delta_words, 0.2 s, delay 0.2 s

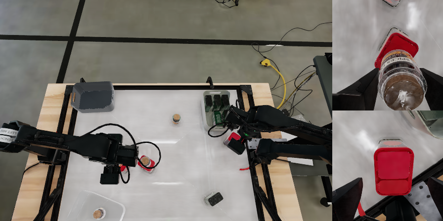R 329 822 226, 2 100 0, 62 -1 78, 68. L -186 794 122, -1 100 0, 0 0 -100, 41. Camera 931, 1 92 40, 100 -2 0

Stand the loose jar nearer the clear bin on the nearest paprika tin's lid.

R left 1 down 29 tipaway 0 close 1 L down 17 close 12
